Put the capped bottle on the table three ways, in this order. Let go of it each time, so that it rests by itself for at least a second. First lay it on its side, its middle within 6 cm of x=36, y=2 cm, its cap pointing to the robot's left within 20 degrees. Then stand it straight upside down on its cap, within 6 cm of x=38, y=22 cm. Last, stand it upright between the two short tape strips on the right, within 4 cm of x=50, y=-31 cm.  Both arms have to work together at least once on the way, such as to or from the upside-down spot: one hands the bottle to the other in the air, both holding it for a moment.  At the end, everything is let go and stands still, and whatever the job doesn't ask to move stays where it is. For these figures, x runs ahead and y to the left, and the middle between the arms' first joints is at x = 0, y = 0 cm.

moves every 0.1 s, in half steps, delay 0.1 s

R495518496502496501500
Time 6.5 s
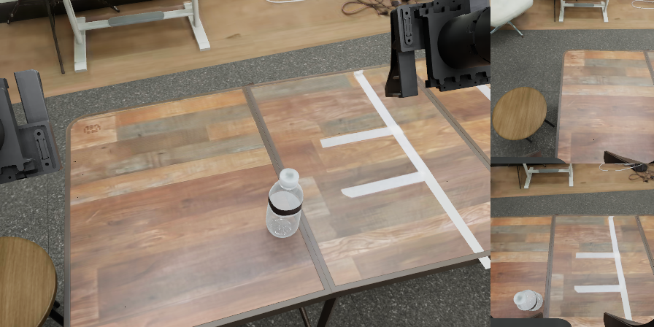C550 R553593358481565573597501523073 L433596324480567571596499527074

R491538495503492503500
R482574489507484506500
R477602485507476506500
R465628486510466509500
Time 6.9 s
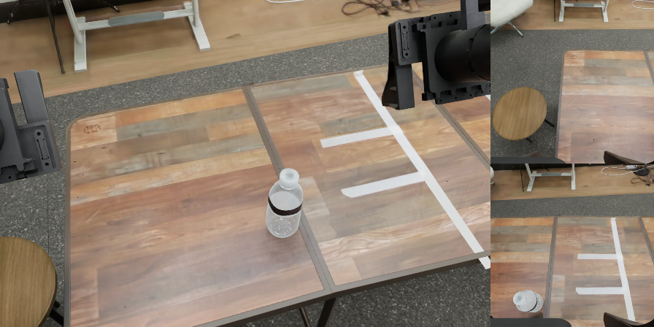C550 R552599356478563574596502526073 L433596324480567571596499527074

R457634492518458511500
R451638497525452515500
R446632501530448519500
R439624510538442521500
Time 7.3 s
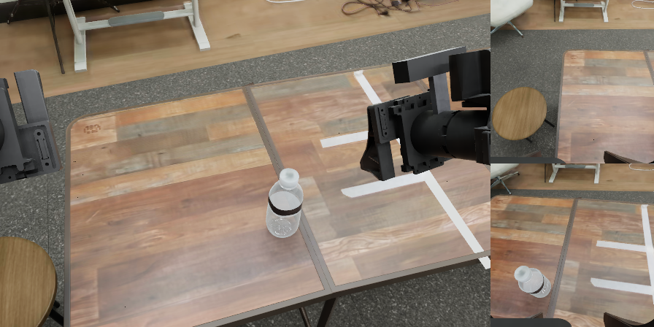C550 R548625351463562569590507543073 L433596324480567571596499527074

R434622514541436524500
R431608518545432525500
R431588522550430529500
R436548530556434528500
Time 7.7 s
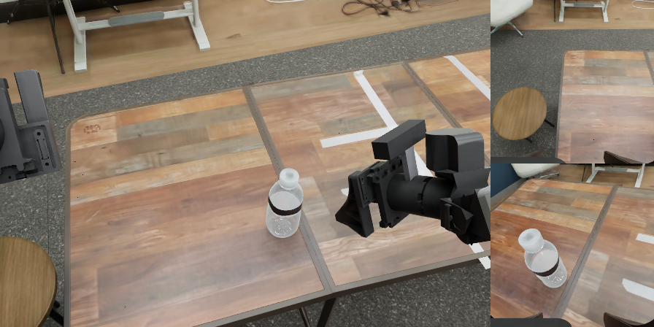C550 R541653348439554558574514565073 L433596324480567571596499527074

R441520531559440527500
R452492530554450523500
R460482530546458519500
R476480518534472512500
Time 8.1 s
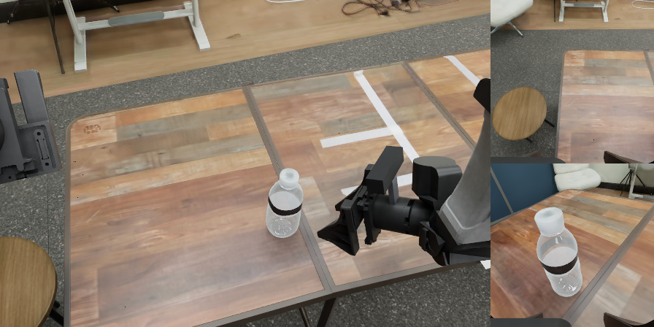C550 R534663351420536547554510584073 L433596324480567571596499527074

R485488500519482505500
R493496490508488502500
R497504487501492502500
R499508487
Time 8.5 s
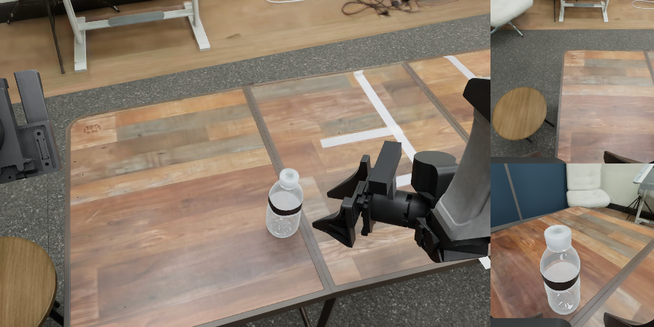C550 R532660353415527544546502589073 L433596324480567571596499527074

R501508490
R501510490
R500508492
R502506494
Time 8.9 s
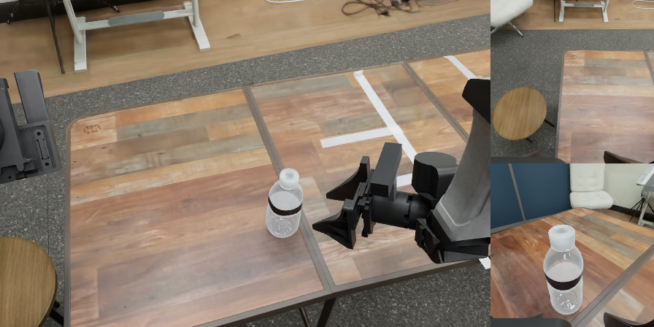C550 R531661353413526543544502590073 L433596324480567571596499527074

R501504496
R501504496
R501504496
R501502496
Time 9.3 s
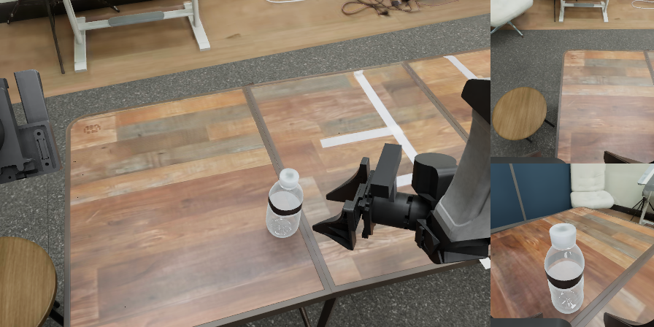C550 R531661352413526542544502590073 L433596324480567571596499527074

hold
hold
hold
hold
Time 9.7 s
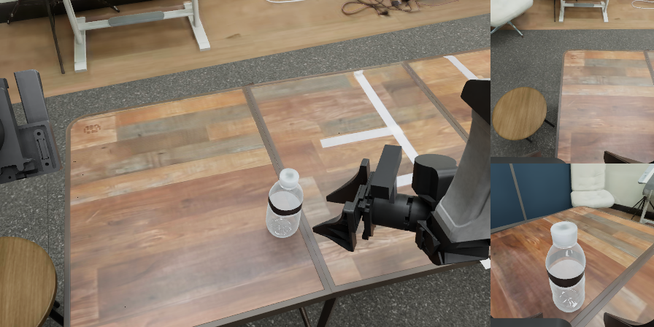C550 R532661352413527542544503590073 L433596324480567571596499527074

hold
R474508503
R448514506
R432516518
R431508530
R448496544504508501500
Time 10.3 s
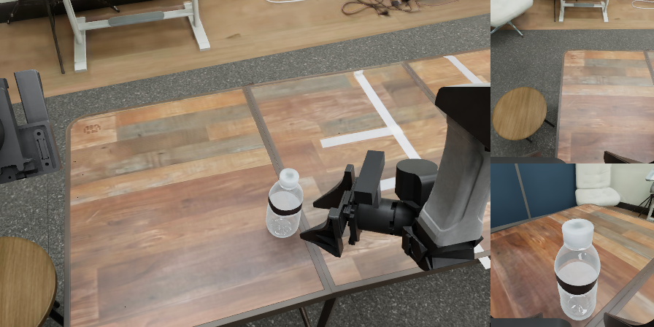C550 R524664351412528539541503591073 L433596324480567571596499527074

R470494539502510501500
R475500528500510500500
R475504522498508499500
R474506520496506499500
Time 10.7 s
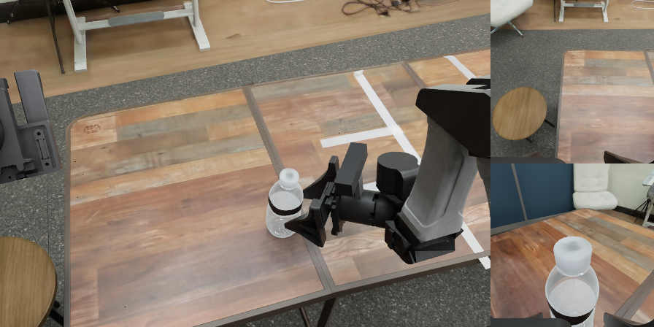C550 R519663356413526541543501590073 L433596324480567571596499527074

R474504518
R479504517496506499500
R480508513494504498500
R480512511494504498500
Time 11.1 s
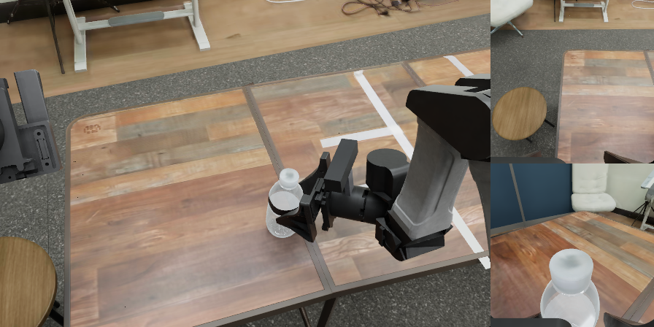C550 R515663358413525542544499590073 L433596324480567571596499527074

R480512511492504498500
R486514506492504498500
R491512504492504498500
R495512503492504498500
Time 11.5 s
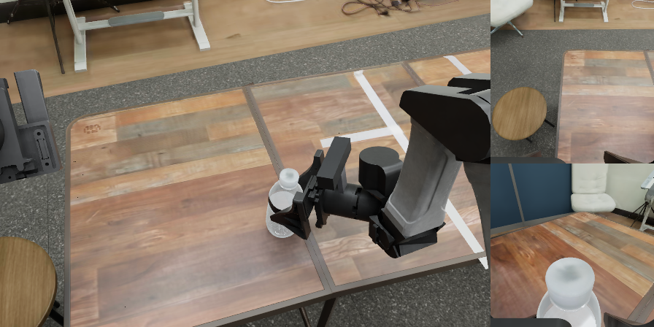C550 R513663359413525543544499590073 L433596324480567571596499527074

R496512501492504498500
R496510501494502498500
R494510500494502500500
R496508501
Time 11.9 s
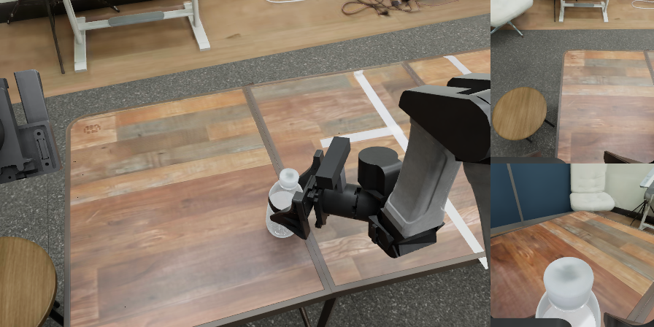C550 R513663359414526543545500590073 L433596324480567571596499527074

R498508499
hold
hold
hold
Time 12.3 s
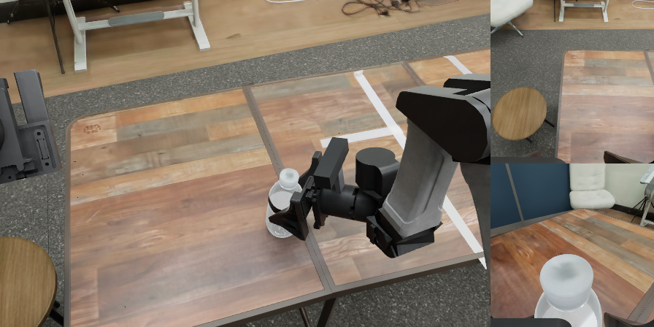C550 R513664359414527543545502589073 L433596324480567571596499527074

hold
hold
R498498499500500500461
R498498499500500500461
R500498500501500498474
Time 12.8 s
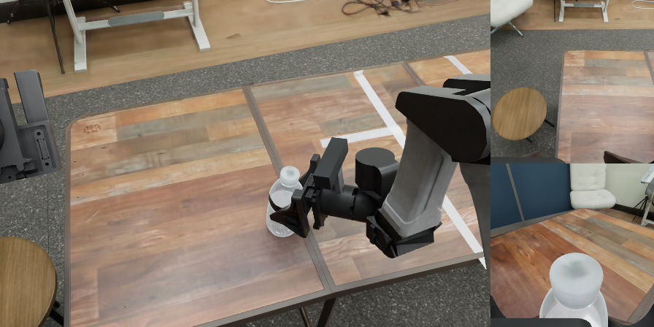C550 R513664359414527543545502589055 L433596324480567571596499527074

R501498502502500499484
R501498502501500498485
R501498502500500500485
R501498502500500500485
R500486500500498492490
R498472499499496487490
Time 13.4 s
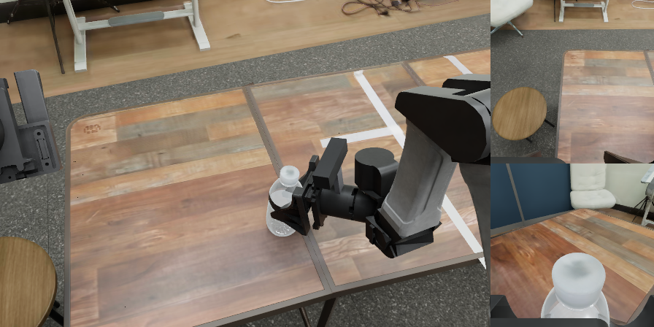C550 R512664359414527543545502589049 L433596324480567571596499527074

R495462495499492468490
R488452492502484457490
R476448491506478443490
R470454489506474435490
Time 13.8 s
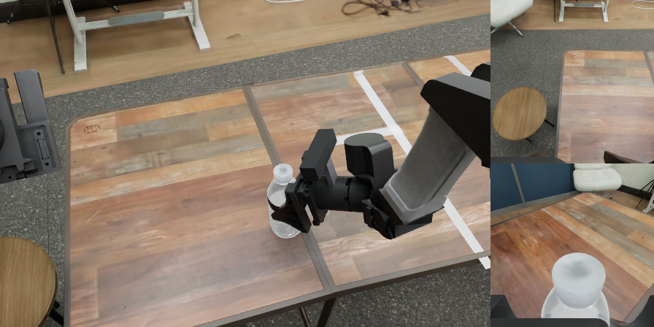C550 R512661357418543538541499591049 L433596324480567571596499527074

R471478477500474427490
R479500465496476420490
R485516456492478417490
R487518457494478417490
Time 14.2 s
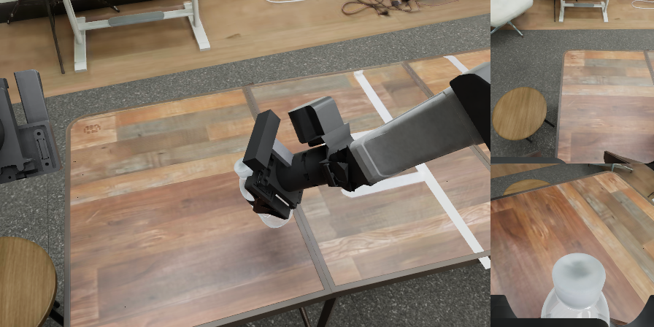C550 R502656355432568527525487596049 L433596324480567571596499527074

R488526463496478418490
R491538466495478415490
R495546465495480415490
R497546466495480415490
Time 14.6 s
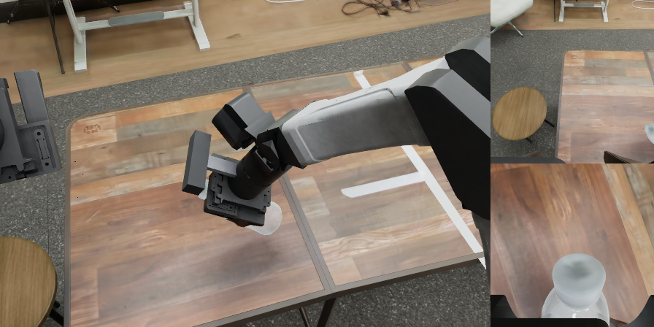C550 R494659349460590517505483598049 L433596324480567571596499527074

R502546471496480418490
R507544477498478418490
R515540483499480423490
R524536488498482427490
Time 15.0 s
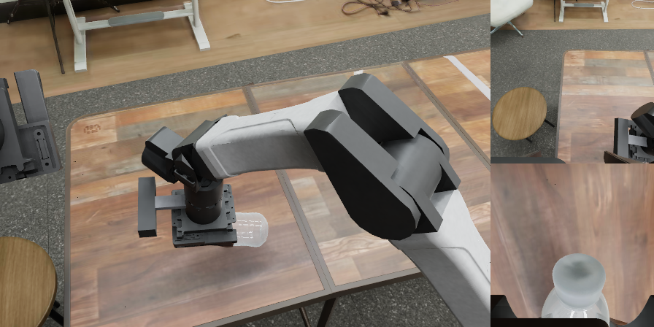C550 R488668345496599512487488598049 L433596324480567571596499527074

R531526492500486442490
R534520497500490454490
R534512499500494469490
R522512504501496482490
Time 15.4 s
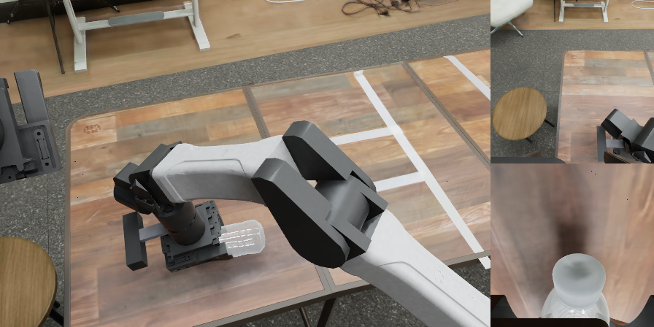C550 R489675343520597511477494597049 L433596324480567571596499527074

R512514508503496490490
R504516507504496495490
R500518508
R499518510
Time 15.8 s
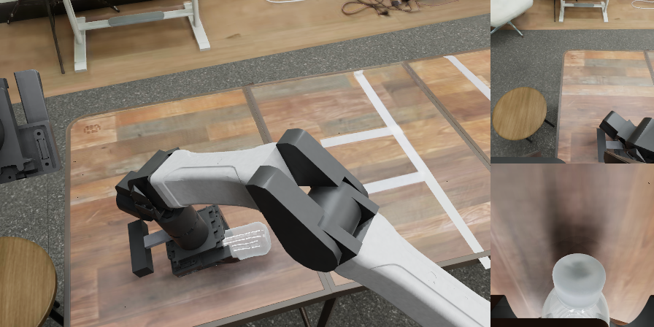C550 R492677342526596510476497597049 L433596324480567571596499527074

R495516509
R493514510
R493514510
R493512510
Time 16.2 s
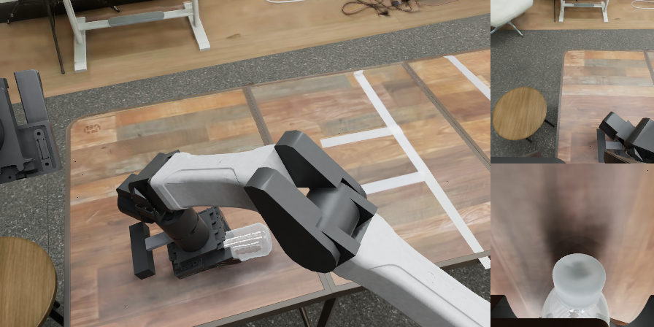C550 R492678342527596510476497597049 L433596324480567571596499527074

R493512509
R493512509
R494512507
R496510505
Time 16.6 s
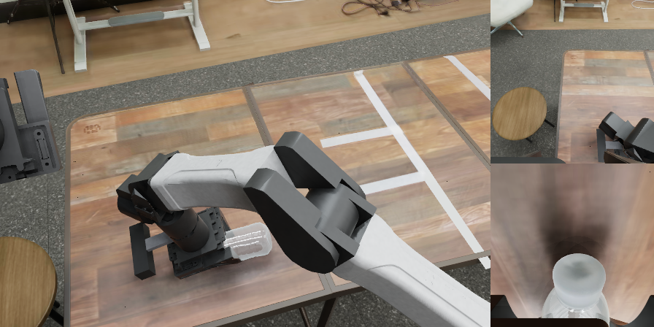C550 R492678343528596511475496597049 L433596324480567571596499527074

R497508503
R497508503
R497506503
R498506501
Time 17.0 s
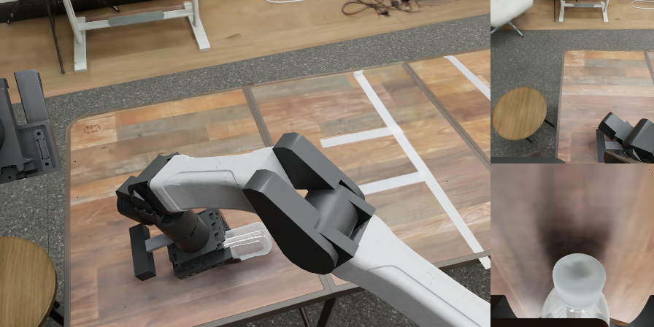C550 R492678343528595512475495597049 L433596324480567571596499527074

R498506501
R496506499
R496506499
R496506499
R498504499
R498504499
R496504499
R496504499
R496504499
R496504499
R496504499
R496504499
R498504499
R498502499499502502526
R498502499499500502526
R498502499500500500522
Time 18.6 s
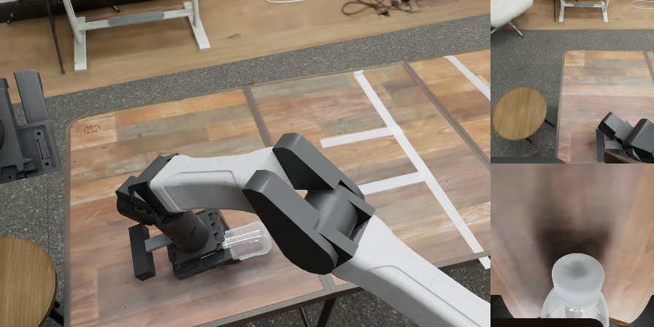C550 R491680344526596512475494597063 L433596324480567571596499527074

R510490494
R512488495
R514488496
R512488495
R505470495
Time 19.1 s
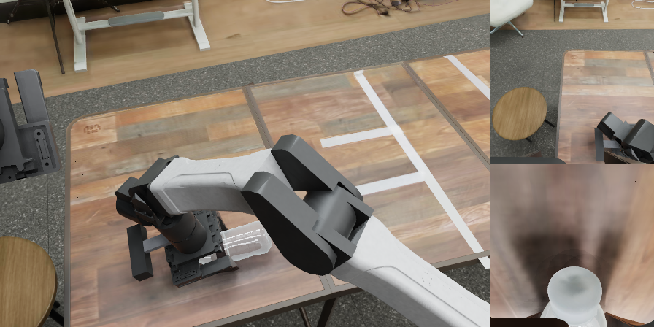C550 R490681344525596512475494597075 L433596324480567571596499527074

R500450494
R495414495
R491384493503502503500
R500360494504508524500 L507506504495506503500
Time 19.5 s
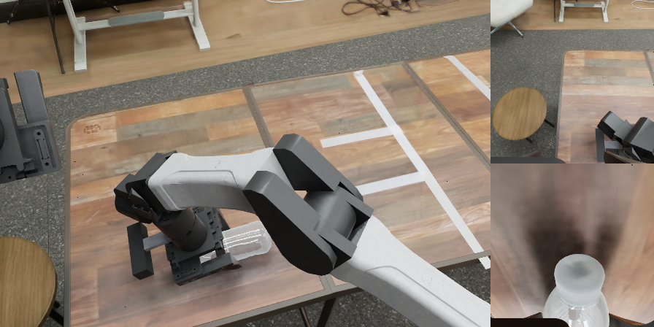C550 R491677343528595510475497597075 L433596324480567571596499527074

R503340497507516548500 L514510508490514506500
R515336504508524569500 L531522515482526512500
R515350519510528582500 L546534519473536515500
R528376533511530586500 L569554522463546521500
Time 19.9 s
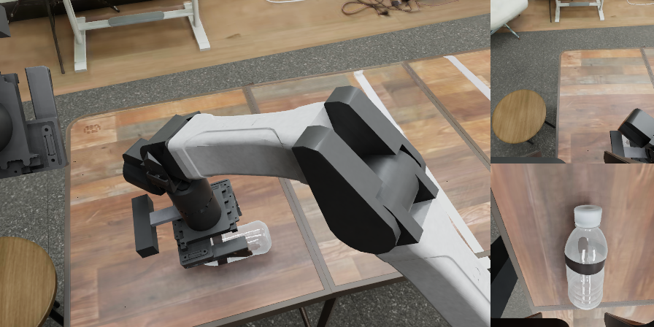C550 R497656339514599509481494598075 L435596327484568571598502520074

R539398532509528586500 L579566522457552525500
R554410530508526583500 L590576521454556531500
R562412532508524583500 L594580520453556533500
R575414536510522584500 L595584518455556535500
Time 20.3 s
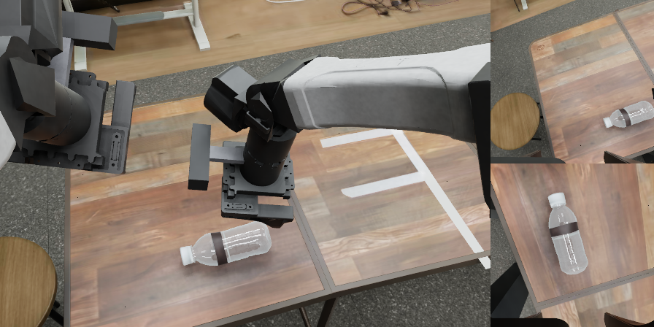C550 R510640343480597512503488599075 L451605332495579561599513490074

R587418539511518584500 L596586521455556535500
R604428538512514582500 L595590518455556535500
R613436534515512581500 L594592520457556536500
R618448531516508577500 L589596515457556536500
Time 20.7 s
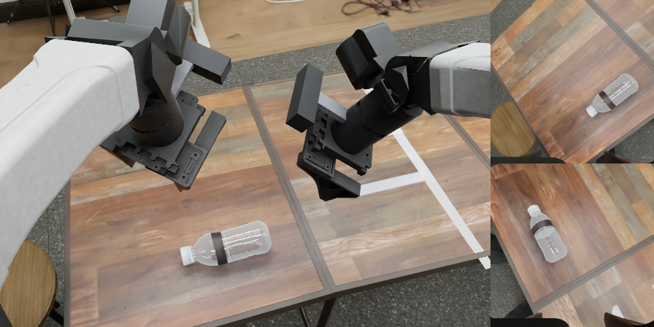C550 R532631349448583522527492596075 L470618338499590543588521457074

R618458525515504573500 L584598513457558534500
R600466520517498565500 L574600511455558533500
R588474512515496558500 L566602508455560535500
R560486500511492549500 L551602504455560535500
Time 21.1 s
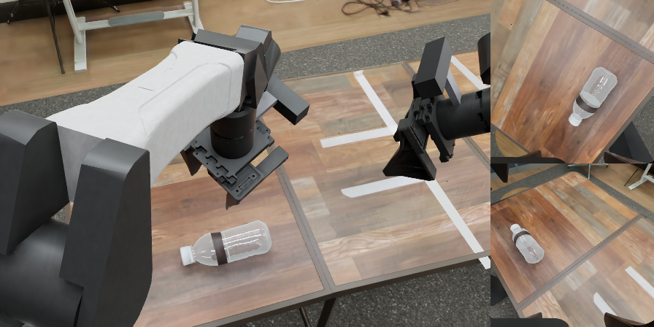C550 R557626356429561535543498590075 L486633343497597525567521429074

R542484499509492540500 L540602497455562535500
R515474498511490526500 L520592489455558533500
R496472499512490516500 L506582487458554532500
R488474497510492509500 L490570485468540526500
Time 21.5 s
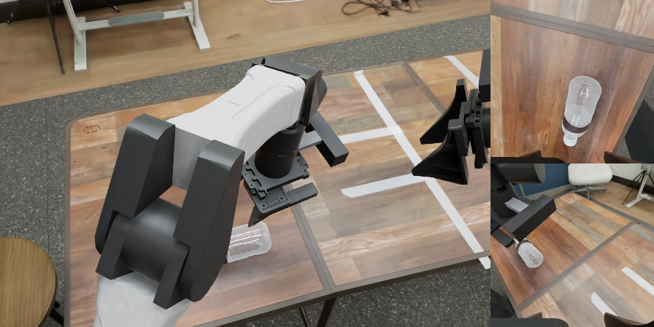C550 R566627356419547536543504590075 L495649345489599509541513410074

R488480497507494506500 L482564484478528521500
R492484498505498504500 L480544484485516515500
R494486500505498504500 L485528487491510510500
R496486501 L488524490492506508500
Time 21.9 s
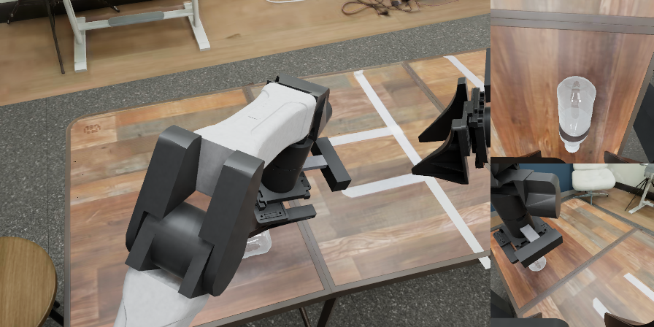C550 R565626356417544535541504591075 L495655345483598502529507405074

R498488501 L491524489492504508500
R498490501 L491522489494504507500
R499492502 L490522491494504507500
R501492502 L492518492494504507500
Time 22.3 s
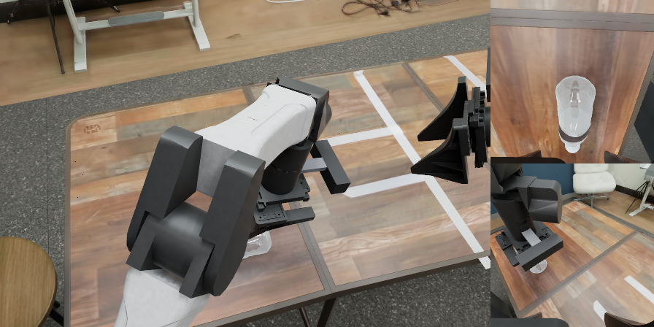C550 R565625356416543535540504592075 L494656344482598501528506404074

R501494502 L495514495496502505500
L497508495
hold
L501496498
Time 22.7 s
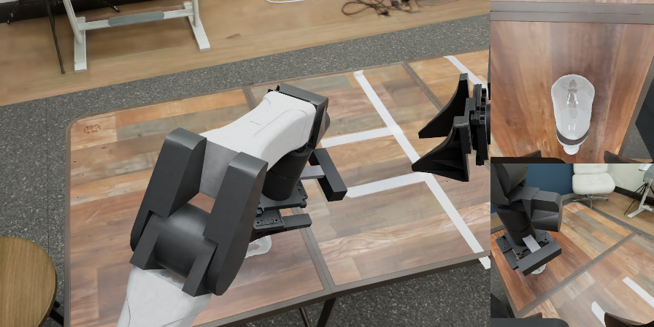C550 R565624356417542535540502592075 L493659344479598499526505404074

L501496498
L501496498
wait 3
L498526501501502498500
L493556502
L492572506501504496500
L499558518506504493500
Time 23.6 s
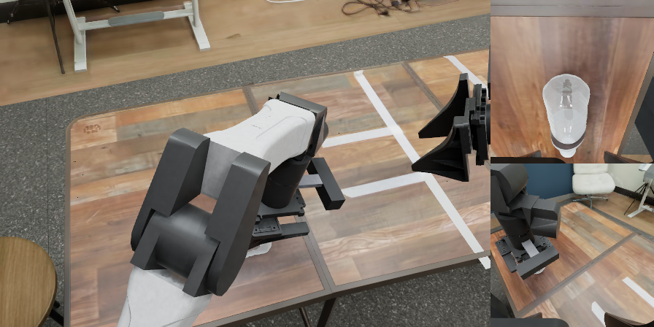C550 R565624356417542535540502592075 L492663341478597497525503403074

L501556525508504492500
L504554524508502494500
L499554518505500495500
L498552516
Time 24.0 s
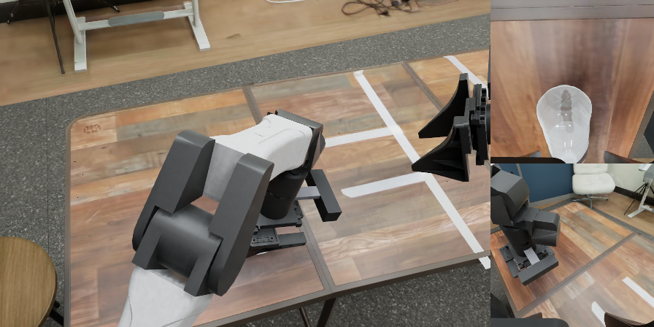C550 R565624356417542535540502592075 L492669342479598499523504403074

L494544513
L494538515
L494534515
L494534513
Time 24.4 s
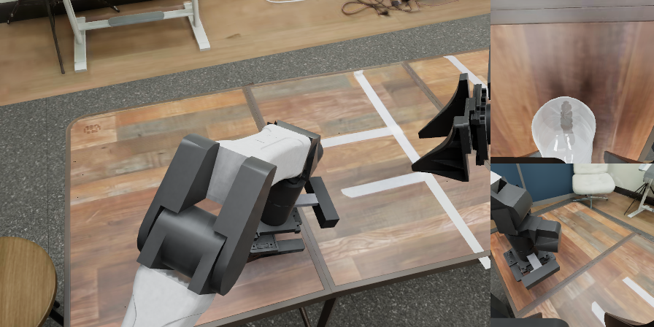C550 R565624356417542535540502592075 L492674343479598499522504403074

L493534510
L493532509
L493526509
L493520509
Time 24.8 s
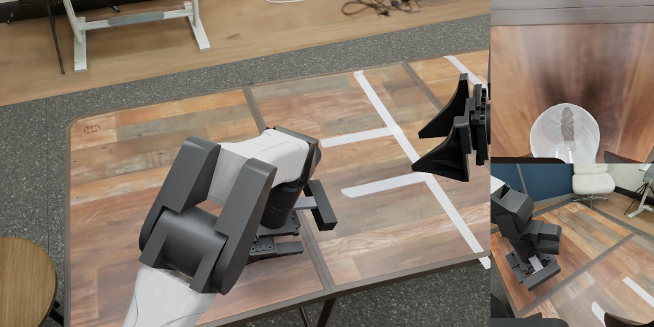C550 R565624356417542535540502592075 L492677343479598500522504403074

L493516509
L493516509
L493514509
L493514509
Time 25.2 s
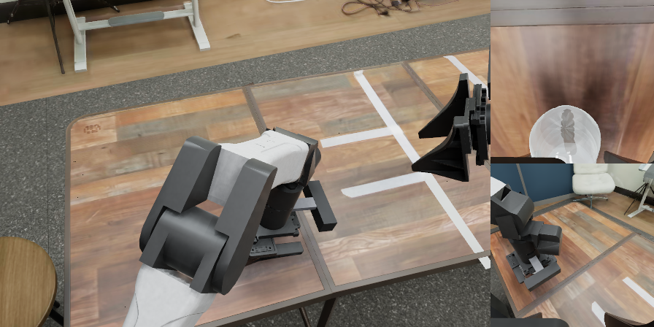C550 R565624356417542535540502592075 L492678343479598500522505403074

L494512507
L496510505
L501504502
L504502499
